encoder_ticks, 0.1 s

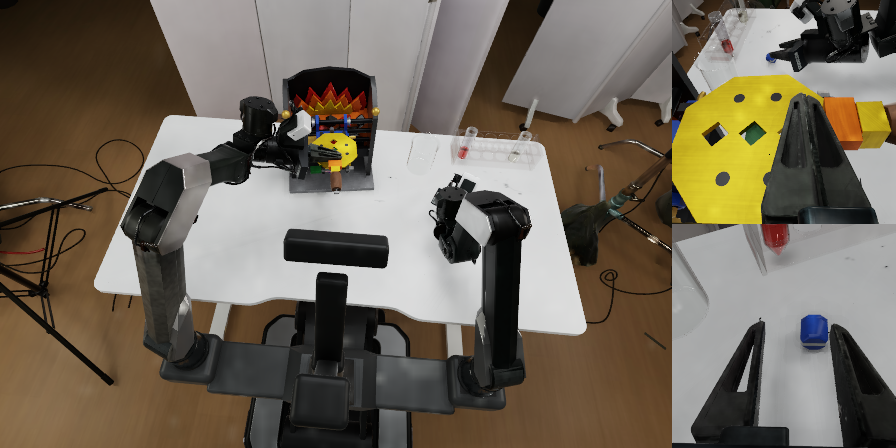R joints 15 133 -33 -78 -32 18, 461 -300 56, 89 -31 -32, -36 -93 -10, 38. L joints -22 114 -75 -15 -56 22, 371 27 265, 15 -96 -23, -99 -14 -5, 0. Camera -163 -15 902, 50 3 -87, 8 -100 1
2221,3565,1676,1157,1681,2250,38,1793,3344,1190,1879,1407,2300,0

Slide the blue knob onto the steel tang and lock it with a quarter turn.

2218,3584,1678,1141,1675,2235,39,1793,3344,1190,1879,1407,2300,0
